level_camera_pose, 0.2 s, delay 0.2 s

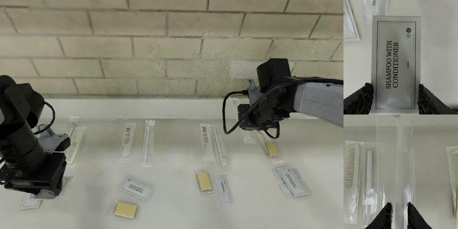R 242 429 418, -2 87 49, 100 1 1, 17. L -262 426 200, -3 100 -7, 100 2 -1, 45. Camera 548, 2 69 73, 100 -3 0
R561607355498587549600501501017 L435606300497600493600502499045

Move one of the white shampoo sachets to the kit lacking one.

R576612353497589546600501506002 L449609308501600505600499501039
